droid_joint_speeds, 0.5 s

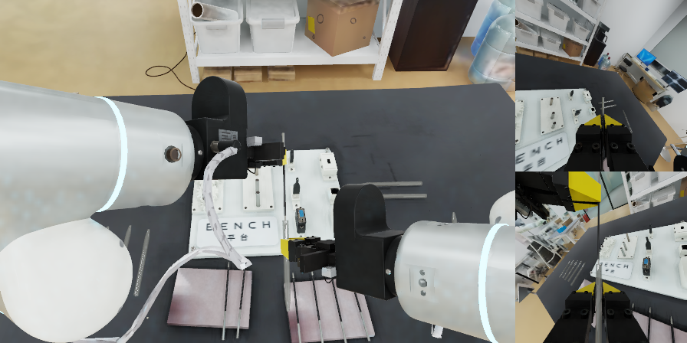R joints -27 -46 24 129 -158 67 117, 435 -20 139, 49 64 -59, 42 -77 -49, 8. L joints -16 -43 13 126 19 108 -2, 530 -6 222, 49 -64 -59, -41 -77 49, 2. Camera 182 24 592, 66 0 -75, -1 -100 -1

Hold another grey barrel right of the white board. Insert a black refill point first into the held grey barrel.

[0.00, 0.00, 0.00, 0.00, 0.00, 0.00, 0.00, 1.00, 0.00, -0.02, 0.01, 0.02, 0.01, 0.04, 0.00, 1.00]
